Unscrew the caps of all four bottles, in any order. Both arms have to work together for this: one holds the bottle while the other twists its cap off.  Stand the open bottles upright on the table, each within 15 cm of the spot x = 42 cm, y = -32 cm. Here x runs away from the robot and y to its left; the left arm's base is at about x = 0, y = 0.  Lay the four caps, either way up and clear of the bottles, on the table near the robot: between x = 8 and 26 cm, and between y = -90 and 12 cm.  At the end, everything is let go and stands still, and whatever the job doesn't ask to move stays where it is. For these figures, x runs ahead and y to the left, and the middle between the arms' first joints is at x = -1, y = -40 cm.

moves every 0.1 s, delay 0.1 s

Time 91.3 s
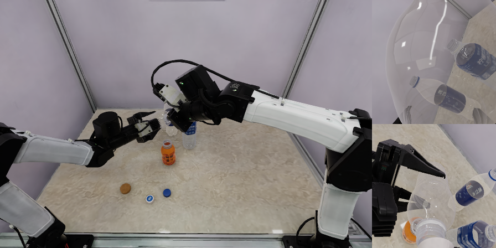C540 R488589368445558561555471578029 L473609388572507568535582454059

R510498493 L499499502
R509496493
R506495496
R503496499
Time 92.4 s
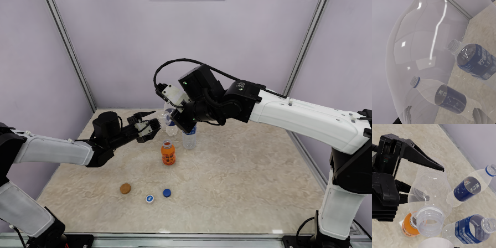C540 R491588366446558561555469578029 L473608388572507569535582454059

R499501501
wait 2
R500507499498499498490 L500502502498500499490
R502513497497498496490 L499504504496500497490
R505531491493496488490 L495510508491500491490
R507548485489493482490 L492515513485500486490
R509568480484490475490 L486521519478500478490
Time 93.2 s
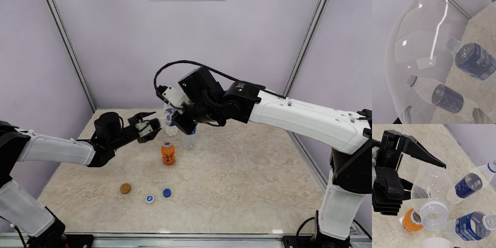C540 R492591365448561560554469578029 L473611389572508568538579451059

R509583477480487470490 L482526523473500473490
R510594475478486467490 L481529524470500468490
R512594473476485467490 L482530524468501466490
R514588471476486469490 L484528522468501465490
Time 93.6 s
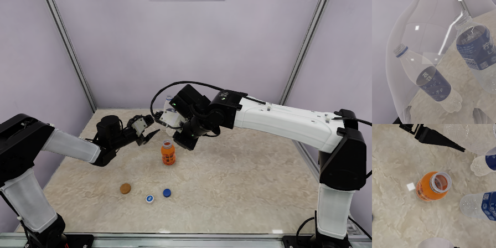C540 R494609361460579546541471586029 L468620396572511569552558437059

R514581470475486472490 L484525520470501465490
R514578470475487474490 L488522514476501471490
R515577471475488475490 L491522509481502477490
R514570475478491480490 L495516504488502484490
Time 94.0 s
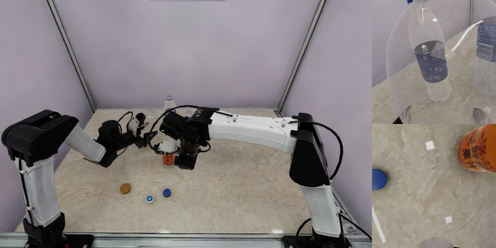C540 R497635354481596523524482595029 L463633404573512568565518427059

R512562479482493484490 L497512501494502489490
R510545485487495490490 L497507500498502492490
R508535489490496494490 L497505500500501495490
R507526491493498496490 L496503500500501497490
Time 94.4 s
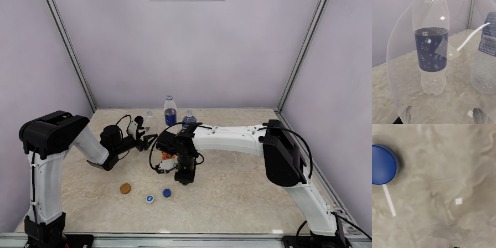C540 R499654348497600506516494599029 L462640405575511566566502425059

R505522494494498497490 L496503500
R504518496495499498490 L496503500
R504514496495499498490 L496503500
R505513496495499497490 L496503500
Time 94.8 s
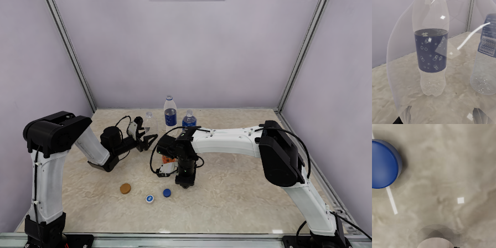C540 R500659347498600504514497599029 L462640405575508565566501425059

R505511496496499497490 L496503500
R505511496496499497490 L496503500
R505510496496499497490 L497503500
R505510496496499497490 L499503499
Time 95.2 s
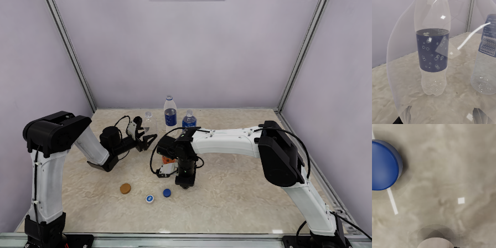C540 R500659347498600503514497599029 L461640405575508565565501424059

R505507497497499498490 L500502499
R504503498 L500502499
R504499499 L500502499
R502498499 L500503499
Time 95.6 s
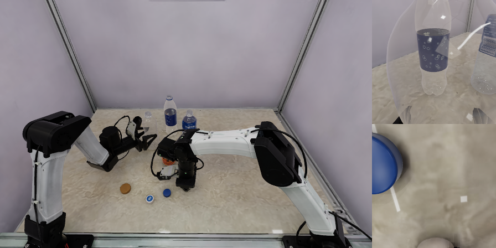C540 R501662346500600500513500599029 L461640405575508565565501424059

R502498499 L500502499
R502498499 L500502499
R502498500 L500502499
R501498500 L500502499
R501498500 L500502499
R501498500 L500502499
R501498500 L500502499
R500498500 L500502499
R500498500 L500502499
R500498500 L500502499
R500498500 L500502499
R500498500500500500526 L500502499500500500531
R500498500500500500526 L500502499500500500531
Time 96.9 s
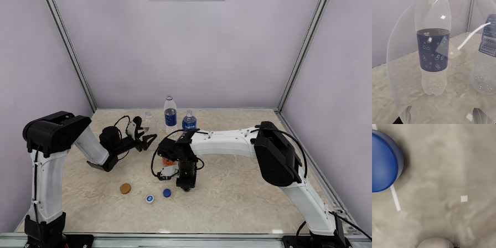C540 R501662346500600500513500599031 L461640405575508565565501424062

R499497501500500500521 L500502499500500500524
R498497501
R497490502 L499499499
R497482503 L497498497
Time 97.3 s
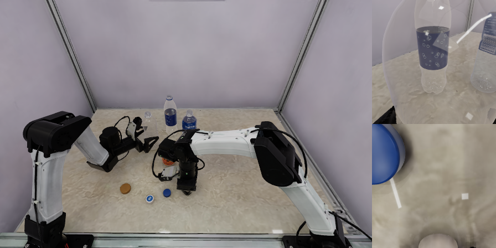C540 R502662346502600499513501599053 L461641405575509565565500424088

R505467508499502501500 L492497493
R513454513497504502500 L488493491
R536456524494509502500 L482486487
R555461532490513502500 L478476485505500499500
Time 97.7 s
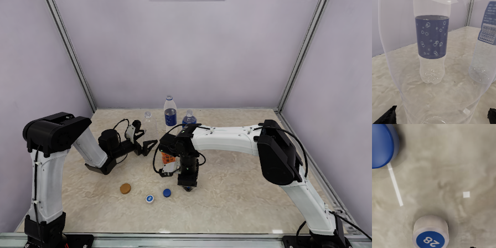C540 R504656348502600497516502599053 L459645402575513565566497425088

R569471538490518503500 L479466484507501498500
R575483538489521503500 L482461484509501498500
R572491539492523503500 L488464489508502499500
R565492543496524504500 L492470491506502500500
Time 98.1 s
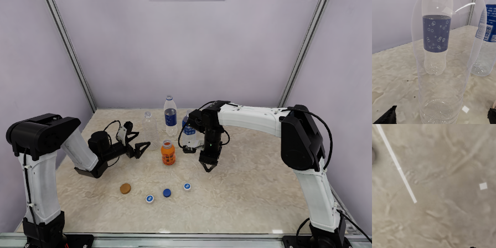C540 R527648362498599489537511592053 L452642397574513566567496426088

R551494554502523502500 L494472494504502501500
R542496563506521499500 L494475493503502502500
R526499564509517497500 L494478493502501503500
R515504562510513494500 L494482494501501503500
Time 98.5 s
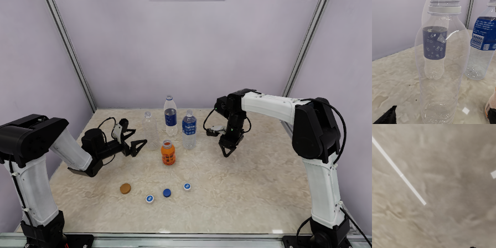C540 R545644379494599491559511580053 L450636395575512565566498425088

R510513543506510492500 L496487496
R507515529503507492500 L496491497
R505511515501505494500 L497493498
R504507510501504496500 L498492498503501501500
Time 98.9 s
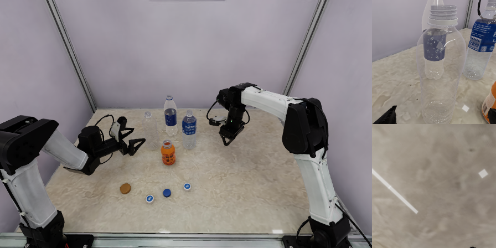C540 R548645392497600499565502576053 L449634394574515565566497425088

R503507506501503497500 L499489499504501501500
R502507505500503498500 L499488499504501501500
R501507505500503498500 L499488500504501501500
R501507505500502498500 L499492500503500500500
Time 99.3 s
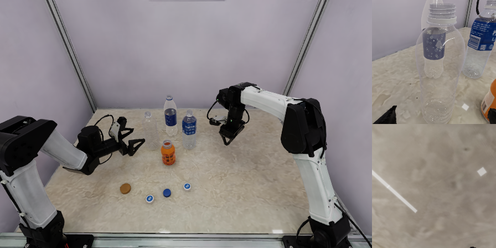C540 R549645392498600499566502575053 L449633393575515565566498425088

R501507505 L500497500
R501506503
R500503502
hold
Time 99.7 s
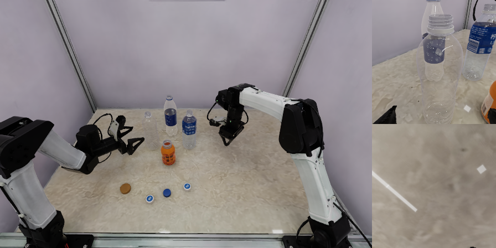C540 R549647393500600499567501574053 L448631393575514565566500424088

R499499501
hold
hold
hold
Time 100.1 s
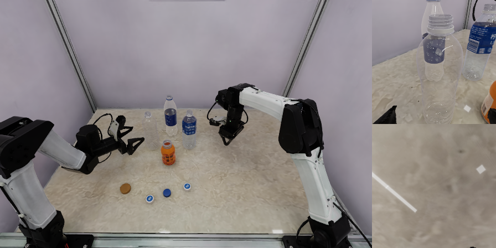C540 R549647394500600499567500574053 L448631393575514565566500424088

hold
hold
hold
hold
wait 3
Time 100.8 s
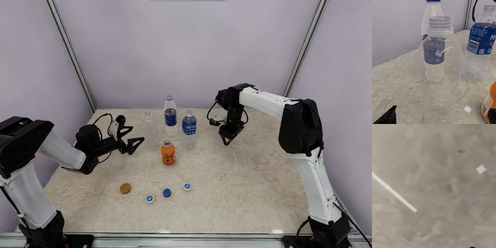C540 R549647394500600499567500574053 L448631393575513565566500424088

hold
hold
hold
hold
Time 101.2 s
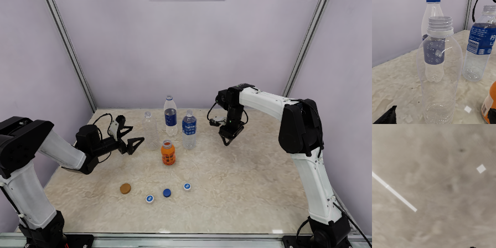C540 R549647393500600499567500574053 L448631393575513565566500424088

done
